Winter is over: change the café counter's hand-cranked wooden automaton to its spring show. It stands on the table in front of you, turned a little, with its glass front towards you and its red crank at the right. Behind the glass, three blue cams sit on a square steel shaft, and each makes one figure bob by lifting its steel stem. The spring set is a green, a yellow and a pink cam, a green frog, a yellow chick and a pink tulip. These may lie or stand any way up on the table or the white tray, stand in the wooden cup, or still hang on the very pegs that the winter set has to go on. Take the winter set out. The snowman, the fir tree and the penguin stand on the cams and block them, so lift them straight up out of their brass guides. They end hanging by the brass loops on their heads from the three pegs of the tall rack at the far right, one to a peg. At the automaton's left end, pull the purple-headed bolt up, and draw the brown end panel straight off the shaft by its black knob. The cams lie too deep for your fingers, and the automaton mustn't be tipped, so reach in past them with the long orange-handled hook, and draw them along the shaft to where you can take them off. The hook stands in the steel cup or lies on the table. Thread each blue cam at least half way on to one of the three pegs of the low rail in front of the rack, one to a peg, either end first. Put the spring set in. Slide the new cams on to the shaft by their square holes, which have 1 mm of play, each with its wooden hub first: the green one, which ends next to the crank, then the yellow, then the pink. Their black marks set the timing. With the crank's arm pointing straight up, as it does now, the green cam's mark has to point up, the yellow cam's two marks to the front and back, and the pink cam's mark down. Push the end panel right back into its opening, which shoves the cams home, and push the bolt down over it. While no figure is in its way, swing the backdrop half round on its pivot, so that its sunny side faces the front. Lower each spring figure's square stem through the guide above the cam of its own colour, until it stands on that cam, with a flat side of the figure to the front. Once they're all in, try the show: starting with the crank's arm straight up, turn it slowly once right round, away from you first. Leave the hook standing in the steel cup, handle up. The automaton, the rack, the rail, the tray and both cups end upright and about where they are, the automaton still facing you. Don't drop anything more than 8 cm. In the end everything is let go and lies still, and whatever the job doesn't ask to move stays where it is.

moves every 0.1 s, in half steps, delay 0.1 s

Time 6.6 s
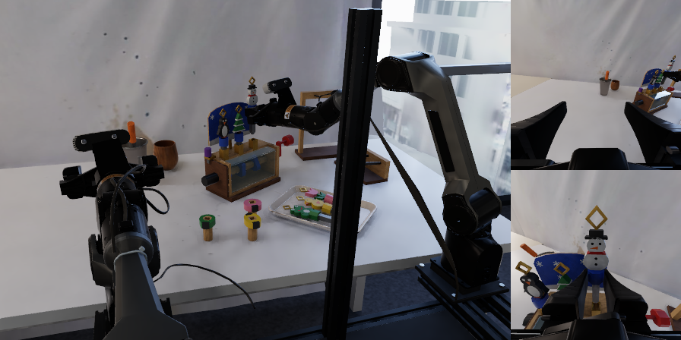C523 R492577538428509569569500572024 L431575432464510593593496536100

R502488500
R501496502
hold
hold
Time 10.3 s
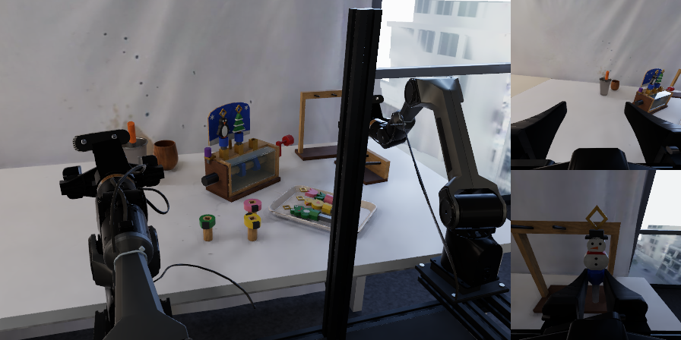C523 R574596587474505596596500526024 L431575432464510593593496536100

R494516499
R496512499
R498506500
hold
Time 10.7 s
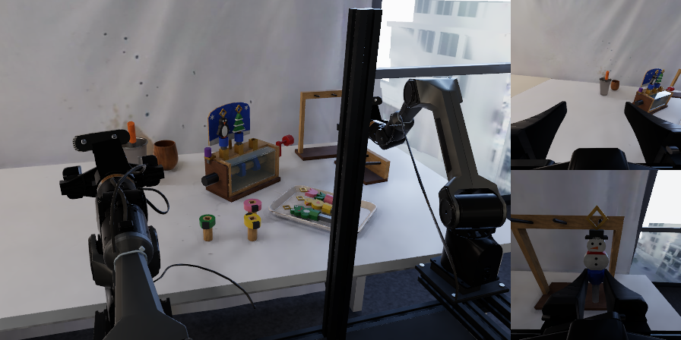C523 R573598587473507596596500527024 L431575432464510593593496536100

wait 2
R505498505
R507496512498502501490
R508496510
R507496506
R502498507
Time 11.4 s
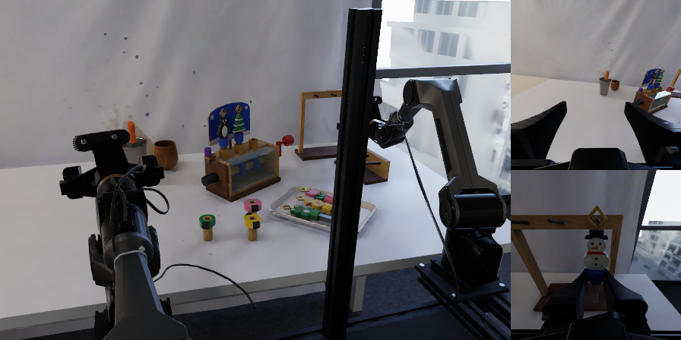C523 R573598588474509596597502526024 L431575432464510593593496536100

R500498510
R499498512
R497500514
R494500517
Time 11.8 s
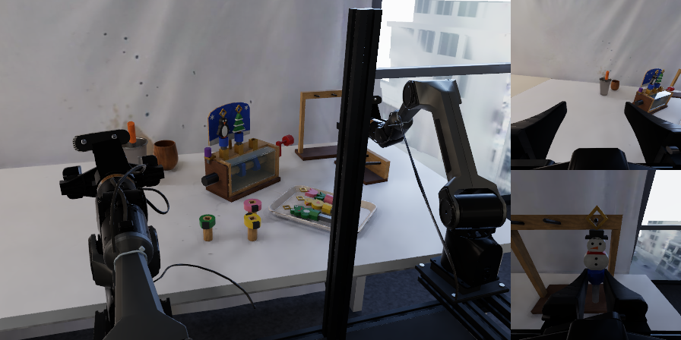C523 R573598589475509596597502525024 L431575432464510593593496536100

R494502517
R494500515
R495502513
R494504515
